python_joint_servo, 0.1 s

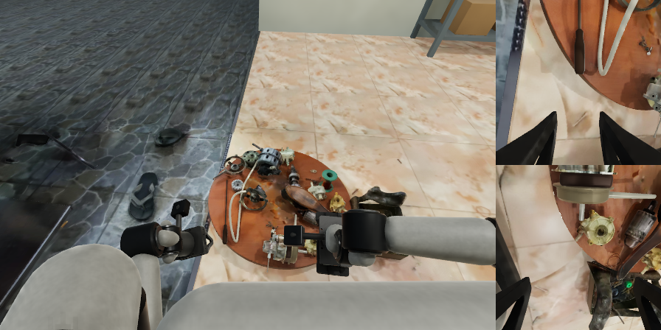R joints -32 54 -81 -130 -2 72 -10, 334 -130 166, 29 -3 -96, 95 -11 29, 89. L joints 35 10 14 -137 13 80 -22, 373 180 104, 41 -38 -83, 3 -90 43, 36. Torso joints 83. Base. Camera 65 58 744, 69 0 -73, 0 -100 -1
right.servo_j([-0.555, 0.945, -1.408, -2.274, -0.035, 1.258, -0.175])
right.gripper.move(0.089)
left.servo_j([0.609, 0.169, 0.236, -2.390, 0.233, 1.402, -0.377])
left.gripper.move(0.036)
torso.move(0.083)
base.move(0.000, 0.000, 0.000)

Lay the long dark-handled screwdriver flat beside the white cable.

right.gripper.move(0.090)
left.servo_j([0.609, 0.169, 0.239, -2.389, 0.224, 1.402, -0.377])
